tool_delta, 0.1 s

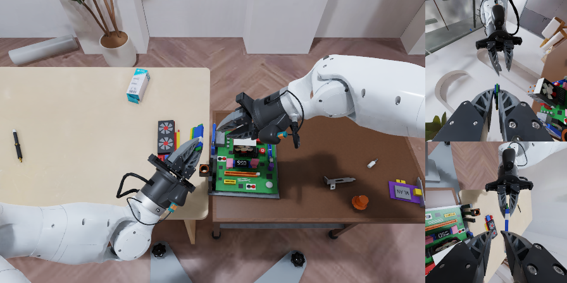R 36 557 368, -75 67 2, -65 -74 19, 21. L -39 585 341, 61 -24 75, 54 82 -18, 9. Camera 814, 0 86 51, 100 0 0

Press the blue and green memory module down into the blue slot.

R500500500500500500499 L508506513505506495491
